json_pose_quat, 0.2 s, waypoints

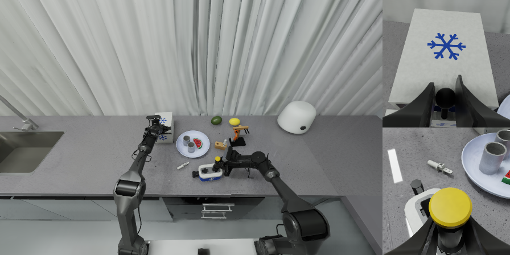R 331 -95 127, 31 75 -59, 92 -38 -1, 22. L 572 223 154, 79 2 -61, 3 -100 0, 19. Camera -64 31 822, 69 0 -73, -2 -100 -2
{"right": {"position": [0.331, -0.095, 0.127], "rotation": [0.254, -0.743, -0.493, -0.375], "gripper": 0.022}, "left": {"position": [0.572, 0.223, 0.154], "rotation": [0.004, -0.898, -0.012, -0.440], "gripper": 0.019}}

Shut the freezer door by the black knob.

{"right": {"position": [0.330, -0.096, 0.127], "rotation": [0.254, -0.743, -0.493, -0.374], "gripper": 0.000}, "left": {"position": [0.579, 0.223, 0.163], "rotation": [0.002, -0.887, -0.009, -0.463], "gripper": 0.000}}
